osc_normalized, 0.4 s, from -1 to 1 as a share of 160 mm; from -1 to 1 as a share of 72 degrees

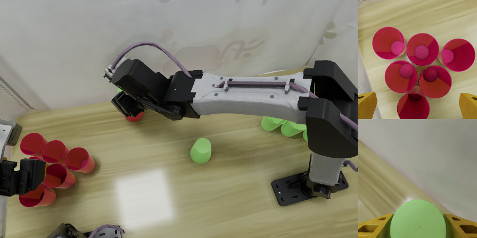R 335 112 132, 59 43 -69, 58 -82 -2, 44. L 194 358 183, 40 -17 -90, -39 -92 0, 77. Camera -5 61 713, 37 -10 -92, -25 -97 0

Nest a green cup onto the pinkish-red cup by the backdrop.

[-0.002, -0.004, 0.008, 0.003, 0.001, -0.001, 0.27, 0.000, 0.000, 0.000, 0.000, 0.000, 0.000, -0.66]
